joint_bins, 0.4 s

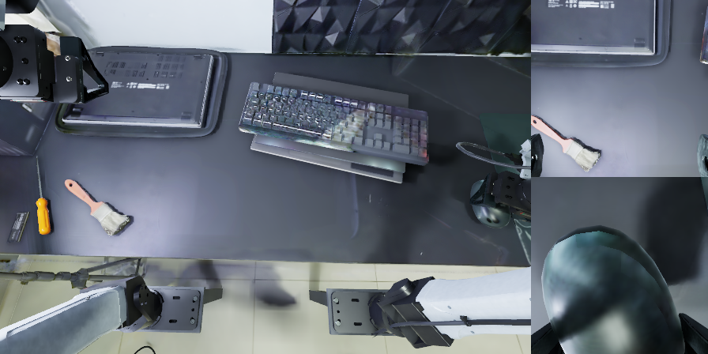R joints -52 103 67 -49 -2 -29, 209 -484 44, 7 -3 -100, -38 -92 0, 68. L joints 12 77 98 -83 7 11, 281 266 316, 48 -2 -88, -2 -100 2, 98. Camera 49 -1 571, 39 1 -92, 1 -100 0

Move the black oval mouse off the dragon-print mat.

128 131 122 136 128 128 162 128 128 128 128 128 128 255
